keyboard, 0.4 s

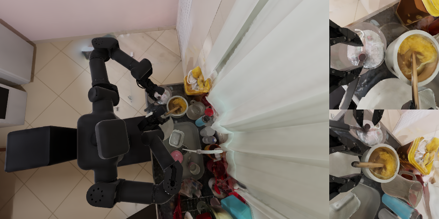R 12 966 172, 49 79 38, 62 0 -79, 51. L -55 1036 341, 32 94 -12, -46 5 -88, 56. Camera 1223, 0 98 22, 100 0 0

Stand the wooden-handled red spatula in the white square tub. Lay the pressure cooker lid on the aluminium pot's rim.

R> d5 f9 w4 x1 L> d4 f10 s1 x1
